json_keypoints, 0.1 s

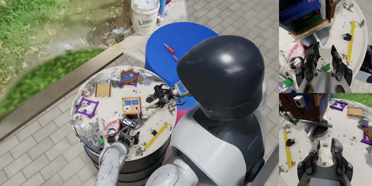R 381 -86 47, 45 82 -35, 87 -49 -1, 36. L 325 83 41, 26 -78 -57, -95 -30 -1, 36. Camera -13 398 1192, 36 -37 -86, -72 -70 0
{"right": {"points": [326.1, -183.7, 89.4, 356.2, -71.9, 47.1, 405.2, -99.4, 46.7]}, "left": {"points": [293.8, 176.7, 108.9, 298.1, 74.2, 40.6, 351.3, 91.2, 41.4]}}

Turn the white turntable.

{"right": {"points": [326.2, -183.7, 89.5, 356.1, -71.8, 47.2, 405.3, -99.4, 46.7]}, "left": {"points": [294.0, 180.1, 108.1, 293.9, 77.6, 39.8, 347.1, 92.4, 39.9]}}
